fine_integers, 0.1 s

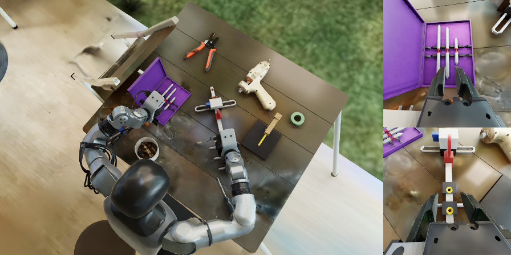R 369 -46 37, 46 52 -72, 74 -67 -2, 43. L 319 232 34, 63 2 -77, -4 -100 -6, 18. Camera 51 -151 1237, 23 19 -96, 61 -79 -1
36918,-4579,3658,-24239,-10623,-9773,4342,31927,23154,3410,-29201,904,-10453,1767

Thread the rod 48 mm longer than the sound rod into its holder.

37135,-4420,4051,-24135,-10682,-9897,4410,31810,23840,3396,-29061,744,-10340,1721
